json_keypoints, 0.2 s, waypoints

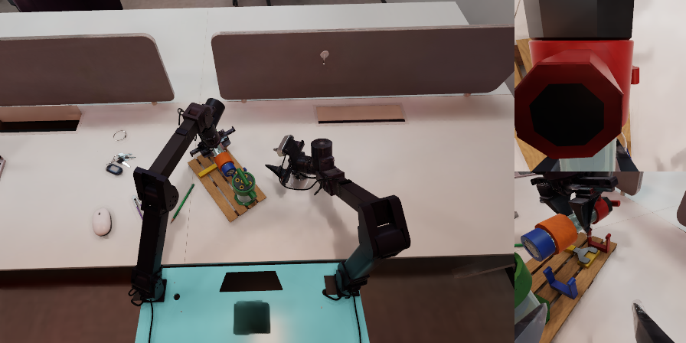R 389 -86 142, 43 83 -34, 89 -46 1, 66. L 450 108 96, 12 -9 -99, 47 -87 14, 34. Camera -112 -27 968, 48 0 -88, -3 -100 -1
{"right": {"points": [336.5, -185.6, 183.1, 350.7, -66.0, 141.7, 426.6, -105.4, 142.3]}, "left": {"points": [436.2, 119.5, 215.1, 462.7, 84.9, 100.0, 437.3, 131.9, 92.7]}}

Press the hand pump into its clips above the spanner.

{"right": {"points": [336.6, -185.6, 183.3, 350.7, -65.9, 141.9, 426.9, -105.5, 142.5]}, "left": {"points": [436.2, 105.0, 217.9, 459.3, 87.6, 101.0, 448.9, 104.5, 98.1]}}
